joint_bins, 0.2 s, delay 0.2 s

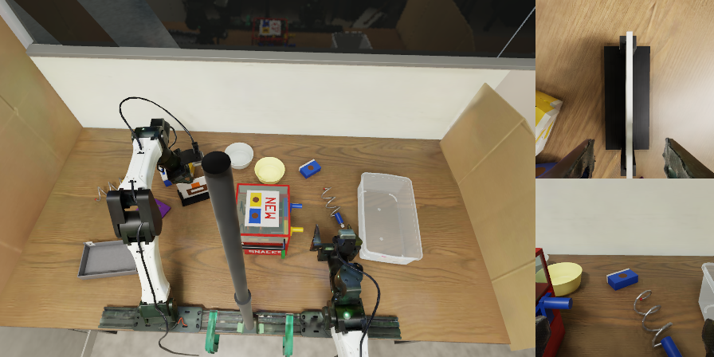R joints 6 1 2 -4 2 1, 245 -235 186, 100 6 -7, 6 -100 -2, 93. L joints 6 122 115 -76 20 73, 440 245 141, 12 -32 -94, -92 -39 1, 43. Camera -112 -36 1008, 54 0 -84, 3 -100 2

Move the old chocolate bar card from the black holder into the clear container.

128 128 128 128 128 128 255 128 128 127 129 128 128 116
